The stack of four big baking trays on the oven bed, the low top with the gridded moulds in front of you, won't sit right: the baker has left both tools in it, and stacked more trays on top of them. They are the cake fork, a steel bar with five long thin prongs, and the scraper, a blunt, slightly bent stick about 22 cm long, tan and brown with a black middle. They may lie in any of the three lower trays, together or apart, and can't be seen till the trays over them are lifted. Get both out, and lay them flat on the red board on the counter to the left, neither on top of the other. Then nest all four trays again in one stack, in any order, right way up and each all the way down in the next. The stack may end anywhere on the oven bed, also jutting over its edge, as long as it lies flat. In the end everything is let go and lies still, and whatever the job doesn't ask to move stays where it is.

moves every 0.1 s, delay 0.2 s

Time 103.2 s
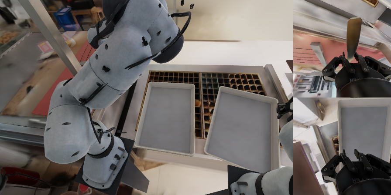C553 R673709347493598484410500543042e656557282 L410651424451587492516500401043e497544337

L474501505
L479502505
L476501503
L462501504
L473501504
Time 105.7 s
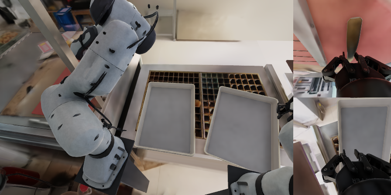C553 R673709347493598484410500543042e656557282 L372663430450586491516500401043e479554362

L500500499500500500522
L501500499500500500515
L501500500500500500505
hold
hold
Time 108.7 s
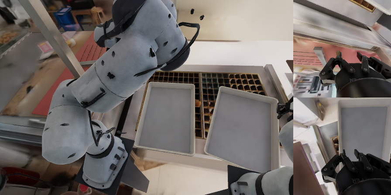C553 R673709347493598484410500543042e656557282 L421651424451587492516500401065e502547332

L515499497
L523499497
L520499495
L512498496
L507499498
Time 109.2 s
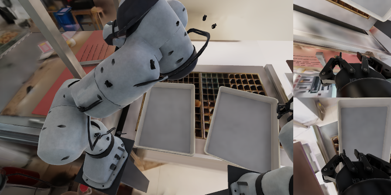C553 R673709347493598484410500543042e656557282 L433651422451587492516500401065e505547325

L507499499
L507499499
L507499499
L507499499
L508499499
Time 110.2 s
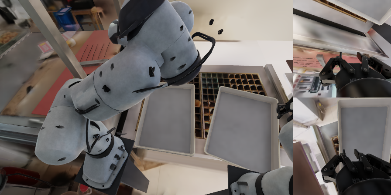C553 R673709347493598484410500543042e656557282 L440650420451587492517500401065e507547320

L504501503499502501500e502503500
L518504510498508500500e504506499
L538511520497516499500e506511498
L558518527497524498500e508516497
L575525529495530498500e510520496
L592532525494535497500e511523495
L606538519492539496500e511526495
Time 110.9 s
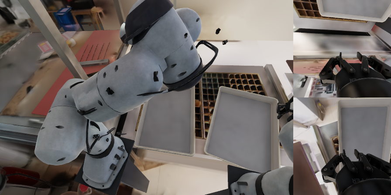C553 R673709347493598484410500543042e656557282 L458655429451587501488494401065e509552319

L616545508491543496500e511528494
L623549495491544496500e510530493
L628553480491544495500e509530493
L626553465490544494500e508530492
L620551453490543494500e506530493
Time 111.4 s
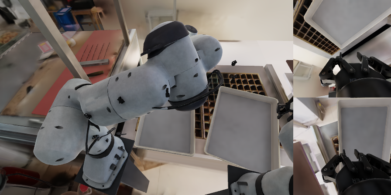C553 R673709347493598484410500543042e656557282 L518677432465592521421484441065e514565315

L611547443491540493500e505528493
L600542437492536492500e504526493
L587535437492532492500e503524493
L572527442493528493500e502521495
L557520450495522494500e501517497
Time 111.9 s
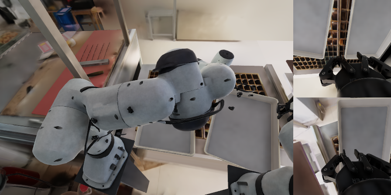C553 R673709347493598484410500543042e656557282 L576701403493598521401490513065e517578310

L540513463497515495500e500511497
L522508479498508496500e500507499
L508502494499503498500e500503501
hold
hold
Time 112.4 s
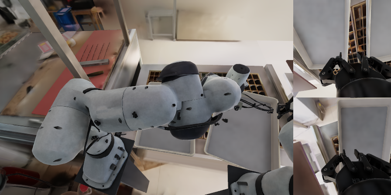C553 R673709347493598484410500543042e656557282 L598709383506599514410499543065e518585307

hold
hold
R503505502501500499500 L499505496499500501494
R506510504 L496511492499500502494
R512521508502499497500 L491520486499500503490
R516528511503499495500 L488526482499500504494
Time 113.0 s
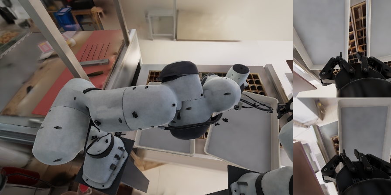C553 R673710348493599484410500543042e656558283 L598710382505599513410499543061e518586307

R514524510502500495500 L490520485499500504500
R513522509502500496500 L491519487499499504494
R516523511502500495500 L489521485499499505494
R517528511503500495500 L488526482499500505500
R515531511503500495500 L489528480499500505500
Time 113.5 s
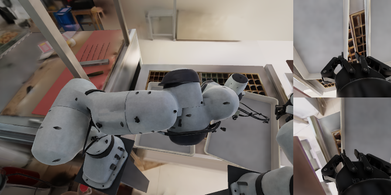C553 R680721352500599488410505543042e656568287 L592721374498599510410494543049e518591305

R517528512503500495500 L489525481498500505500
R517526511502499495500 L489523484499500505500e498511505
R513525509502499496500 L491523487499499504500e498511507
R511521507502500496500 L494520491
R509518506501500497500 L495517495499500502500
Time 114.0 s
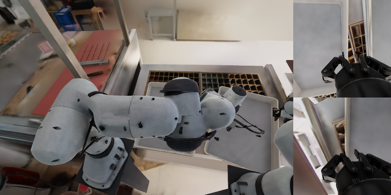C553 R688735357507599492410510542042e656582292 L586734364489599508411487543047e517598303

R506514504 L497513494
R503512503501500499500 L500510496
R502510501 L500509499
R502510501 L499510500e498506511
R502509501 L500509500e498505512
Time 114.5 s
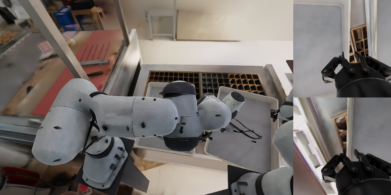C553 R691742359511599494410512542042e654590295 L584742361487599506411485543047e516603305

R501508502 L501507501
R500508500 L500506501
R500509500 L500508499
R501506500 L500506500
R501503501500500499460e497502505 L501502501500500501460
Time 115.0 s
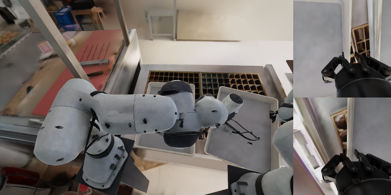C553 R691746359511599494410512542042e654594295 L584746361487599506411485543047e515605308

R501500501500500499460e497499505 L500500501500500501460e499499506
R500500501500500500461 L500500501500500501460e500499506
R500500500500500500471 L500500501500499500467
R499501499500500501481 L500500501500500500477
R498501500500500500485 L501500499500500500486
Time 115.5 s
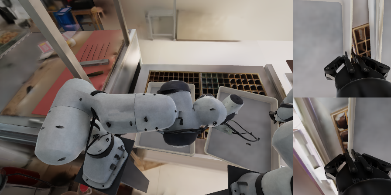C553 R691747360512599494410513542017e653595296 L584747361486599506411485543019e514607310

R498501500500500500485 L501500499501500500486
R498501500500500500485 L501500499500500500486
R498501500
R498501500
R498501500
R498501500
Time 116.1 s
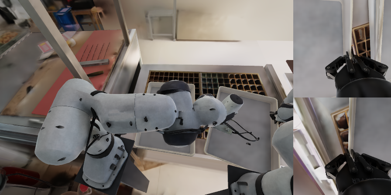C553 R692747360512599494410513542015e653595296 L584746361486599506411485543015e514607310

R498501500
R498501500
R498501500
R498501500
R498501500
R498501500
R498501500
R498501500
R498501500
R498501500
R498501500
R498501500
R498501500
R498496500 L501495499
R498491500 L501489499
R497477500 L499475500
R497464503 L500463503
R493454505 L495454503
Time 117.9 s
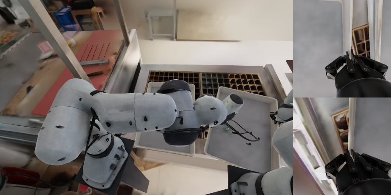C553 R691746359512599494410513542015e653592296 L583745360486599506411484543015e515603309

R488454505 L491453502
R477461508500499501490 L480460503501499500490
R470467511 L473467504
R464481513500498500490 L468481506501498499490e498464498
R464490513 L467491507e497473503
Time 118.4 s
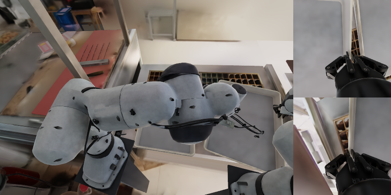C553 R686727361511599494410513541015e653575296 L578726361485599506411484542015e518583304

R466495513500498499490 L470495507500498499490
R466495513 L471495507
R467494513500498500490 L471494505500498498490
R465495513 L470494506500498498490
R477497509 L482495505
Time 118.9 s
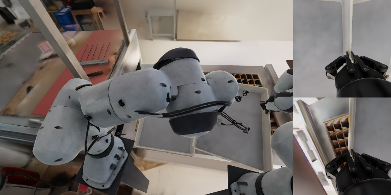C553 R668723367512599494408513538015e649569301 L560723364484599506409483539015e517571305

R478496509500499499490 L483495505
R474495511501498499490 L479495504500498498490
R462496515 L468495506500497499490
R474496512 L479495507
R479496510500499500490 L485495505
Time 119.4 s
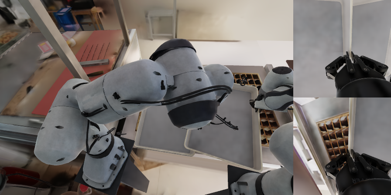C553 R653723372512599495407513535015e645567307 L546723365485599505408484536015e516566307

R474496510 L481495503501499498490
R461496514500498500490 L467495505501498498490
R473496512 L479495507
R478496510500499499490 L484495506500499498490
R475496510501499500490 L481495505500498498490
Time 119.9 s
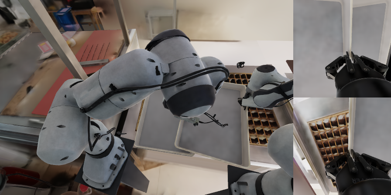C553 R639723377512599495406513533014e639567312 L531723367484599505407484533015e514562312

R462497514500498501490 L468495506
R472497512 L478496507e495493512
R477497511500499500490 L484496506500499499490e495494511
R474497511501498500490 L481496504501498499490
R462498514 L468496505
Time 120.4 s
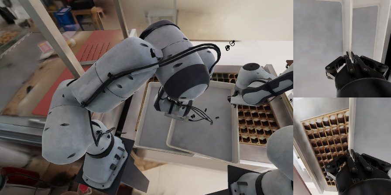C553 R626723381513599495406514530014e633567318 L519723369485599504406485531015e511559321

R472496512 L478495507
R477496511500499500490 L483495506500499498490
R474497512500498500490 L481495504501498499490
R461498515 L468496505501497499490
R472497512 L478496507
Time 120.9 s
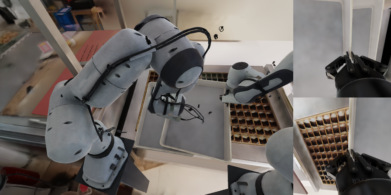C553 R614723385513599496405513528014e628567321 L507723370485599503405485529015e508557329

R477496511500499500490 L482496507
R474497511501498501490 L480495505501499499490
R462498514 L468496504501498500490
R472498512 L477496506
R476496512500499499490 L482496506500499499490
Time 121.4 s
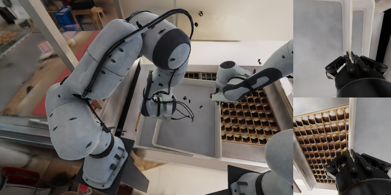C553 R599723390512599496404513525014e623569326 L493723372485599503405485525014e500556342

R474496512500498500490 L480496504501498499490
R462497514 L468496504
R471498511 L476497506
R476498511500499500490 L480498507500499499490
R474498512500498501490 L480498504
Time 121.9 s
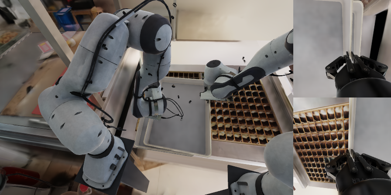C553 R584723395513599497404514522014e615572330 L478722374485599503404485523014e488557356

R463499515500497501490 L468498504501498500490
R473497511 L478498504
R478502510 L482504505
R480508510500499500490 L484507504501499500490
R476509510 L481508502
